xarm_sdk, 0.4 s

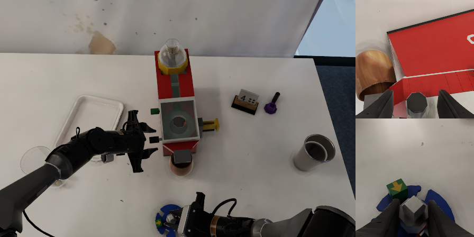R 134 -10 54, 22 81 -55, 96 -27 0, 26. L 333 55 145, 40 -53 -74, 91 12 41, 45. Camera -5 -18 854, 50 0 -86, 2 -100 1
right.set_servo_cartesian([134.5, -9.8, 53.8, 179.9, -56.8, 74.6])
right.set_gripper_position(221)
left.set_servo_cartesian([332.9, 55.3, 145.2, 151.2, 32.0, 81.1])
left.set_gripper_position(382)

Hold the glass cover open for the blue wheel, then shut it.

right.set_servo_cartesian([134.4, -9.9, 53.8, 179.9, -56.9, 74.6])
right.set_gripper_position(134)
left.set_servo_cartesian([334.2, 52.6, 147.5, 149.8, 31.9, 79.8])
left.set_gripper_position(386)
